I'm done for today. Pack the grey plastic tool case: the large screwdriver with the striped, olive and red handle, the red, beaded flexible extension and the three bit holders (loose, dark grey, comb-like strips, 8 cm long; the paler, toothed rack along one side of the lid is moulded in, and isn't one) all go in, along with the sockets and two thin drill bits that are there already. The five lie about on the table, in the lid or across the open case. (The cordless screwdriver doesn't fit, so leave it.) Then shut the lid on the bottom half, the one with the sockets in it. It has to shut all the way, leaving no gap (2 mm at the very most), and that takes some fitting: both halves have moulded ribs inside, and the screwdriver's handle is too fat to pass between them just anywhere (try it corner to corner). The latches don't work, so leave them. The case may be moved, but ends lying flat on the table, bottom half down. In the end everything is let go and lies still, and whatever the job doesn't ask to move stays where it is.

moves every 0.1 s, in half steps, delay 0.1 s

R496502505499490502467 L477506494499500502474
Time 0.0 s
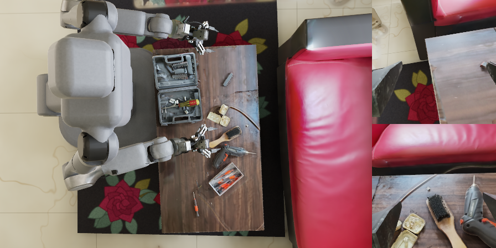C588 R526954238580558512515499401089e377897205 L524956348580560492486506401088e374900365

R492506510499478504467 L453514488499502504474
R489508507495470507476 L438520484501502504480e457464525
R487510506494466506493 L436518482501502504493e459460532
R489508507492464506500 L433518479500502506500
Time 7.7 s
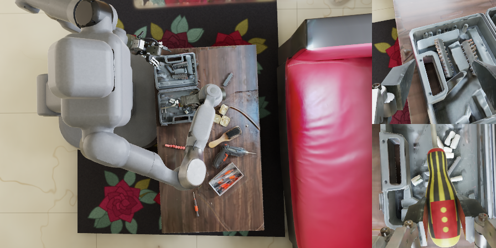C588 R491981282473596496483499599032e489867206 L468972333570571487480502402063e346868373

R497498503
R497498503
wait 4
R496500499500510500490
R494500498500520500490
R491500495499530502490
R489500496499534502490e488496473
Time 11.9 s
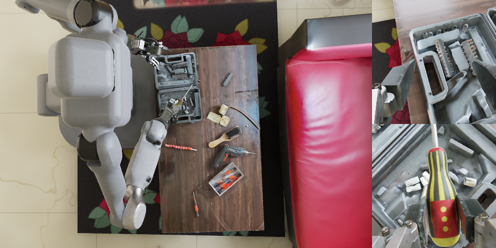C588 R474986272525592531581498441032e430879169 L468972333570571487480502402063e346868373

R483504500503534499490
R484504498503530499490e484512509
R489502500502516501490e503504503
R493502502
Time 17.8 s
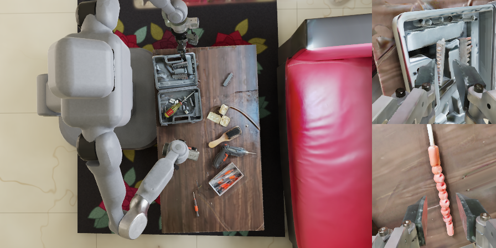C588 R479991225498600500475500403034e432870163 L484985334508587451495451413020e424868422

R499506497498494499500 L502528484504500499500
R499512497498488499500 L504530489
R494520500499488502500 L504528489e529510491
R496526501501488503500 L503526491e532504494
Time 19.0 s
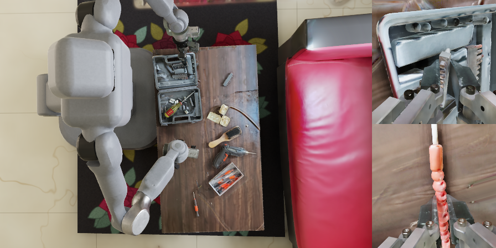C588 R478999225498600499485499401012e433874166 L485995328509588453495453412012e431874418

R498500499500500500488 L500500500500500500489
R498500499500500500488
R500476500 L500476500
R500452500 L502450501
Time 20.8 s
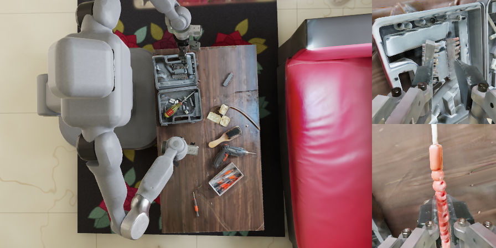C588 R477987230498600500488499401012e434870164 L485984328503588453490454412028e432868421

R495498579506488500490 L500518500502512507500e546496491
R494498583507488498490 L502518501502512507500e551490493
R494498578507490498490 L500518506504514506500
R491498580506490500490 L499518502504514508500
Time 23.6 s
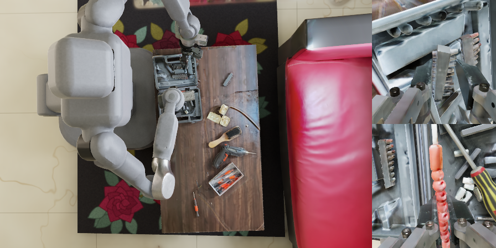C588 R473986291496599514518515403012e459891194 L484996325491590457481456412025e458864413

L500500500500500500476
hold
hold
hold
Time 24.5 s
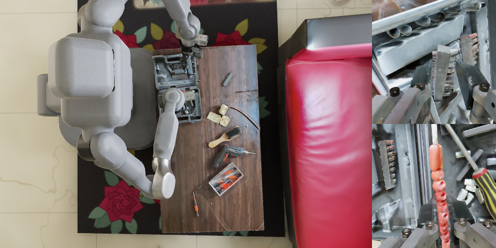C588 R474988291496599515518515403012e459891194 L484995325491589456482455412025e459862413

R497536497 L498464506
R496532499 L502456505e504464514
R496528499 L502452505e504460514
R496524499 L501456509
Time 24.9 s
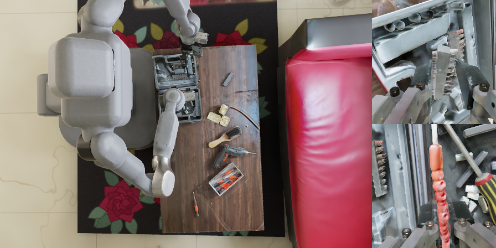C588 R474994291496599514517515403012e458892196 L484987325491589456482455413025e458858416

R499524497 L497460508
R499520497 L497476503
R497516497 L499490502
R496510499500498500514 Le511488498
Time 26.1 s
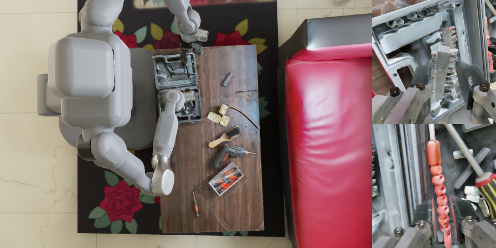C588 R472996290495599514518514403020e458893196 L484981327491590457481456412025e458852418

R524454504501494496500
R539448499499488496500 Le519486494
R542454502500490494500 Le522484493
R555476500501488492528e541468498
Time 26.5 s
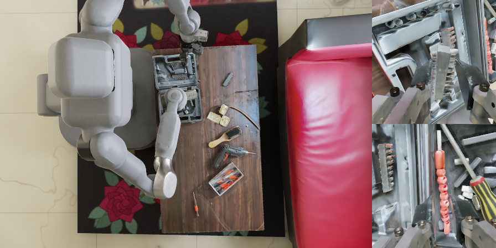C588 R477986291497599514523514404020e462889195 L484981326491590457481456412025e460851418

R564492499501480492528e549464500
R582496491500478489520
R580498494501480490506
R579500498501480490500 Le520486492
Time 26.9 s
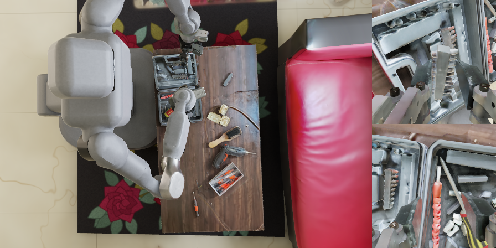C588 R490984291500599515537514408046e469883195 L484981327491590457481456412025e461850417

R578500500500478489500e557452514 Le520484492
R576500506500478489500e563448520
R583498506498478487500
R578500515498478487500
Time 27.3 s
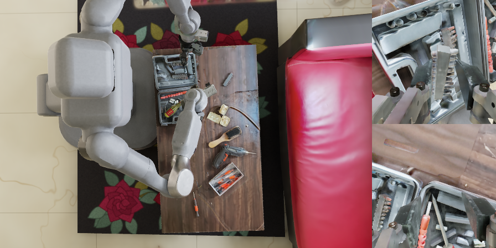C588 R505984293505598517552512415047e479876198 L484981327491590457481456412025e463848417

R572502523500478487500e550462539
R568502530500480489500e554456546 Le517488493
R573500528496478486500 Le518488491
R568502535498478487500
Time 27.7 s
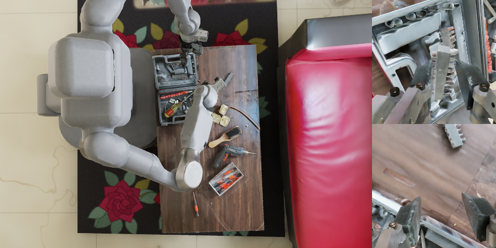C588 R519985298510598518565507425047e487870206 L484981326491590457481456412025e464847416

R564506535500480489500
R540504518498490493500e536462542
R537510511498492493500e535458540
R541516510499486491500
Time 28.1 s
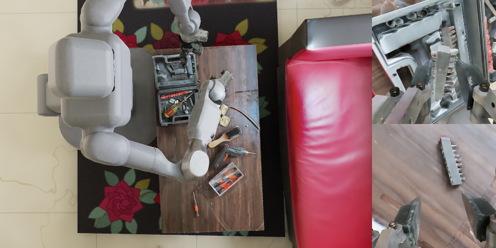C588 R529986305514597520574504433047e493866215 L484981327491590457481456412025e465847416

R543518511499488491500 Le515490493
R526512505499494496500e518476532 Le515490493
R518512504501494498500e519472530
R522512497499492496500
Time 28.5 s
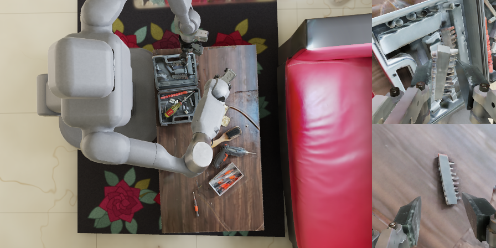C588 R534989308516596522578501438047e497862221 L484981327491590457481456412025e466845415

R522514497499496496500
R515512499499496497500
R511512504e509490522
R512510502500498500500e509488522
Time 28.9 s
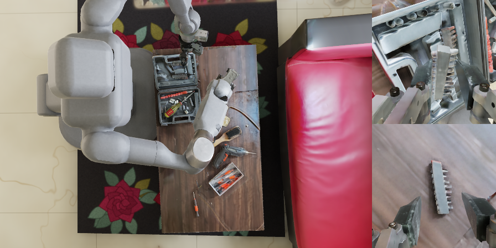C588 R538991308517596523581500441047e498860224 L484981327491590457481456412025e467845415

R515508501499496497500 Le513492494
R515508499499496497500 Le513492492
R508506501
R503504499
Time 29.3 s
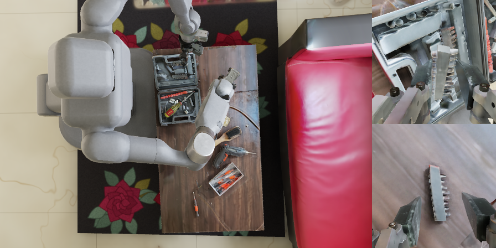C588 R540993309517596523582499443047e499859228 L484981327491590457481456412025e468844414

hold
hold
hold
hold
hold
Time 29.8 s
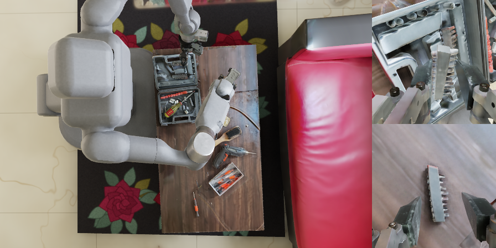C588 R540993308517596523582499443047e499859228 L484981327491590457481456412025e468844414

R499514502 L492500476508496503490
R497526503501496498500 L484502454516492503490
R495532502 L475496434516492503490
R496530499 L472496435518490504490
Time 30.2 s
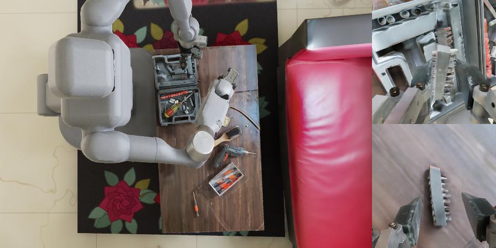C588 R540996309518595524583498444047e498861229 L482981321491593463487462408025e472846410

R500524500 L472498435519490507490
R501520498 L473498433517490506490e535544449
R501512498500500500460 L476498436517490506490e530548445
R501504498499500502460 L474498436518490509490
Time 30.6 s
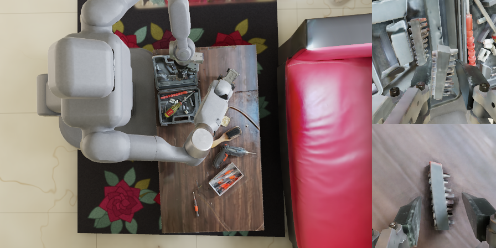C588 R540999309518596524583498445042e498864231 L477981309490596476496475403025e480853400

R502476501500500500463 L479498433518490509490
R502450501500500500475 L482502436518488509490
R503432503502500501475 L483504441518486509490e510562436
R505426504502500501475 L481502440518486509490e497572437
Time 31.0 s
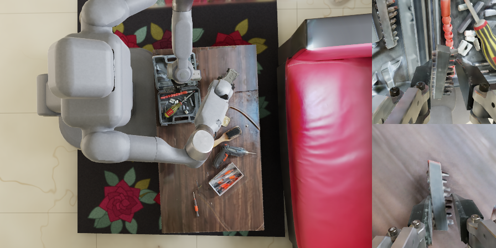C588 R539995309517596523583499445025e498861229 L472981296485598488506488401025e487861385

R503452503 L479514440516486510490
R503480503 L482526443514488509490
L493544472511490506490e472566460
L501554492506496502490e458566487
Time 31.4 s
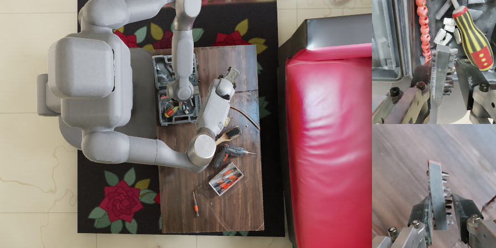C588 R540988309517596524583499445025e500856226 L469984284480598496514499401025e487873372

L494548504
Re506488508 L497534503
Re507486511 L502526501
L499526502e474528501
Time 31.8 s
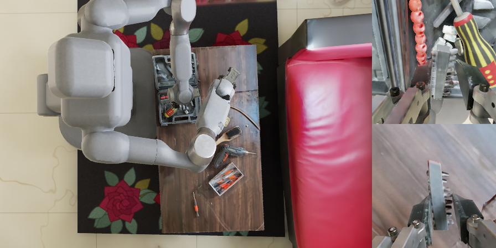C588 R540988309517596524583499444025e500855226 L468993284479598497516501401025e482882370

L499522504e471530505
L494518504
L500510506502498501514
L501504504502498501507
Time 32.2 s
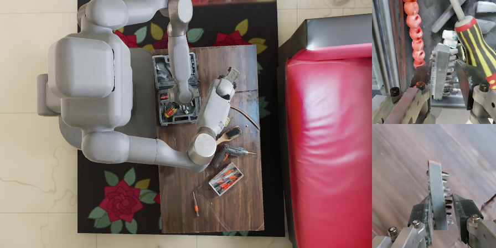C588 R540988309517596524583499445025e501854227 L468996283479598497516501401025e479885370

L501500503500500500505
hold
hold
hold
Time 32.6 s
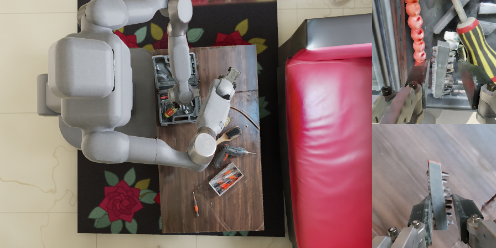C588 R540988309517596524583499445025e501854227 L468997284479598497516501401032e479885370

L501470504501502496500
L500440506503504492500
L502450501500504494500
L504464508498518493500
L506466525501532490500
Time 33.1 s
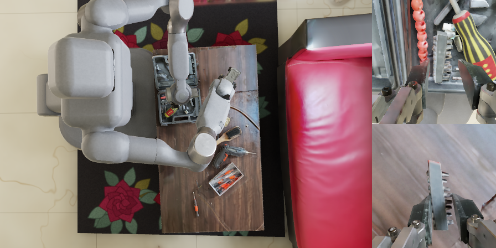C588 R540988309517596524583499445025e501854227 L469989284483599498513500401032e480882372

Re504492508 L505472527501540490540
Re504490508 L504486525501540490540
L505496527501538492540
L504500525500540494529
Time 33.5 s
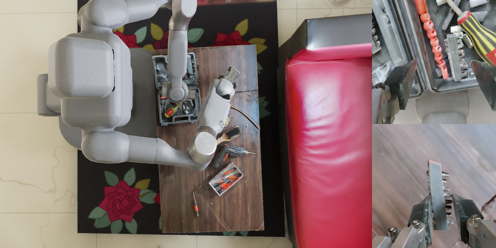C588 R540988309517596524583499445025e501853228 L470984289490600502486501401065e484877374

L506500525498540493517
L504500525498540493508
L503500527498538493500
L502500524496538492500
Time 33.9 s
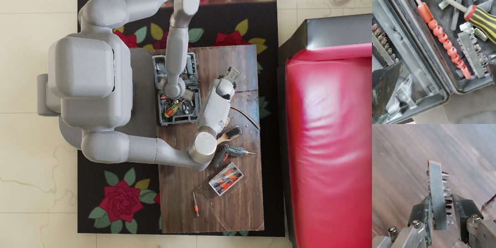C588 R540988309517596524583499445025e501853228 L472984294497600503458501409088e487872375

L501500526496540494500
L501500526498540495500
L506500525496538494500
L504500525495538496500
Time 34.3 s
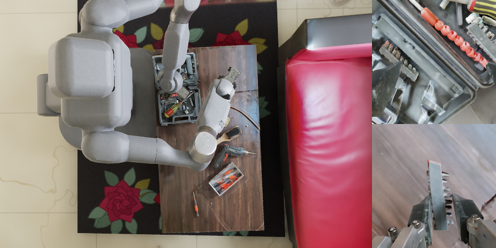C588 R540988309517596524583499445025e501853228 L473985299502600499434501425088e489866378

L503500529495538496500e527444501
L503500527496540494500e533436490
L506500530496540494500
L502500530497540497500
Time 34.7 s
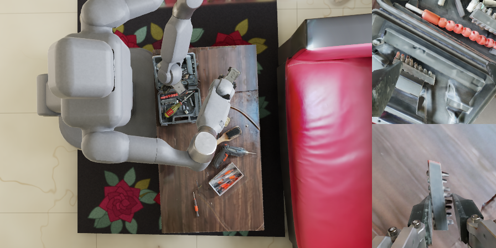C588 R540988309517596524583499445025e501853228 L475985303505600493415501447088e493857379

L503500533496538499500e526438488
L505500529494538498500e530432476
L511502534495540496500
L507506534496536499500
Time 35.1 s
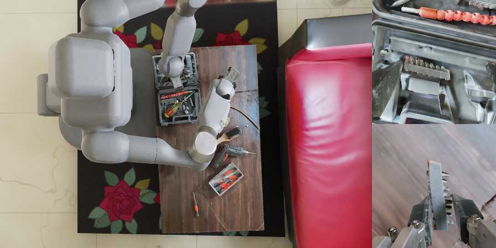C588 R540988309517596524583499445025e501853228 L476985307505599487404501473088e497846377

L505506523498520499500
L509508518498510499500e510480484
L505510515498508499500e510484482
L508512520501508498500
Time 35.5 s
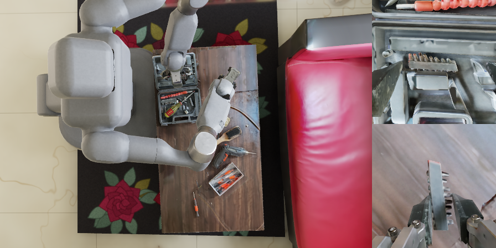C588 R540988309517596524583499445025e501853228 L477986311503599484401501488088e498841376

L505512515
L506512513500506500500
L506512513500506500500
L506510513
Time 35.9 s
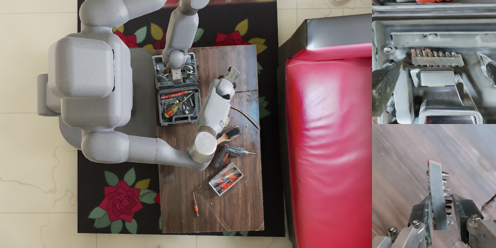C588 R540988309517596524583499445025e501853228 L478988314503599483400501492088e499840375

L504504506
hold
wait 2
L501510503506502500500
L501518503515502501500
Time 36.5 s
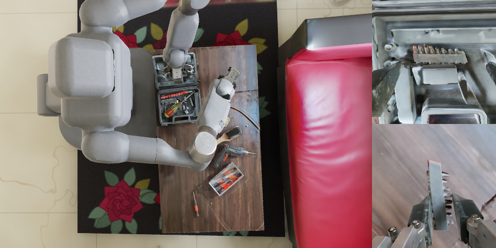C588 R540988309517596524583499445025e501853228 L479989315503599484400502493088e499840374

L502522501516500502500
L508522496515500501500
L509528499513498498500
L508530496511498498500
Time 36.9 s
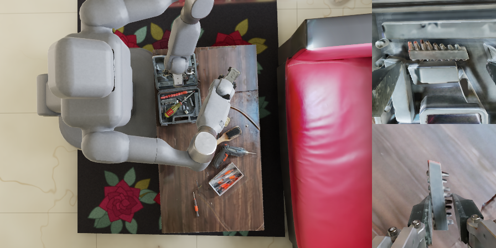C588 R540988309517596524583499445025e501853228 L478993316501600495400500494088e501844367

L503530499509500499500
L507528498
L506524500
L504520499
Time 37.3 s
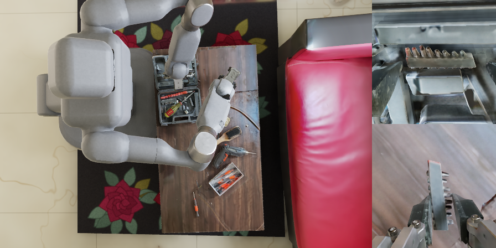C588 R540988309517596524583499445025e501853228 L479999315501600500400501493088e501849362

L500512500500500500460
L499506502500500500460
L499502502500500500460
L497502501500500500460
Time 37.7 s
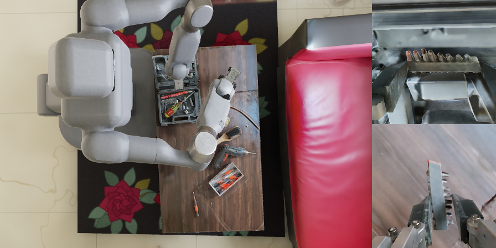C588 R540988309517596524583499445025e501853228 L479999315502600500400502493074e501850362

L497502501500500500460
L497502501500500500460
L497478501
L497454501
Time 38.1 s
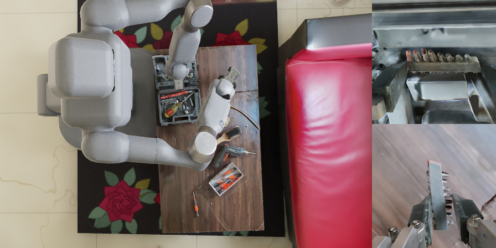C588 R540988309517596524583499445025e501853228 L479999315501600500400501493074e501849362

L504434499
L506428494
L504454495
L503482497
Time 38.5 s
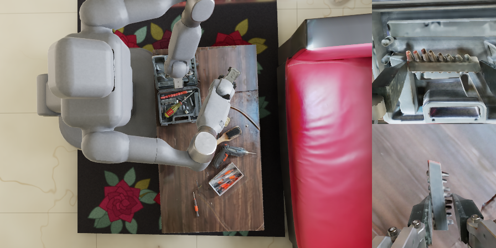C588 R540988309517596524583499445025e501853228 L478990316501600500400501493074e502842365

L503494499e503492492
L504496499e503492492
L505496498
L504498499
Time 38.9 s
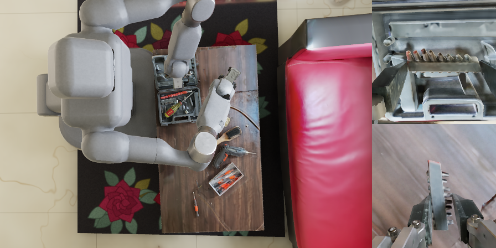C588 R540988309517596524583499445025e501853228 L478988315501600500400501493074e502840365

L504498499
hold
hold
hold
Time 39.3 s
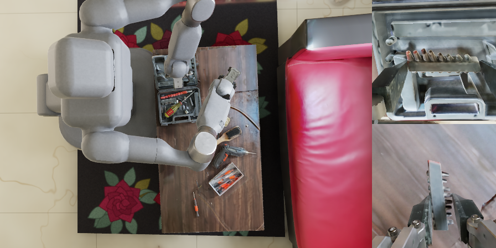C588 R540988309517596524583499445025e501853228 L479988316502600500400502493074e502840364

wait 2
L491498478
L481496457499498502490
L473494444499496502490
L475496445
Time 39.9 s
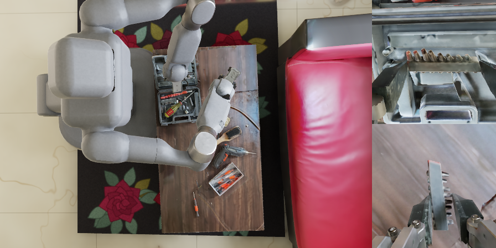C588 R540988309517596524583499445025e501853228 L477987310501600501400501492074e503842361

L474496440500498500490e503520456
L474496440500496500490e503518456
L478496441
L476498443497498501490
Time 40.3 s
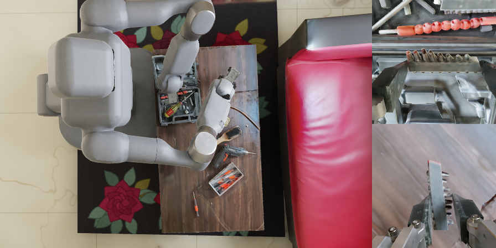C588 R540988309517596524583499445025e501853228 L471986299501600501401501489074e503846353

L476500443497496501490
L477502445
L484518456
L491532471
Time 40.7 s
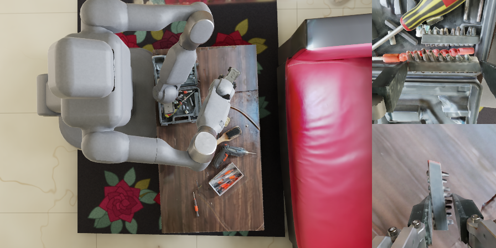C588 R540988309517596524583499445025e501853228 L467986288501600500401501488074e502851347

L499534491
L499528497
L500522500
L495520502
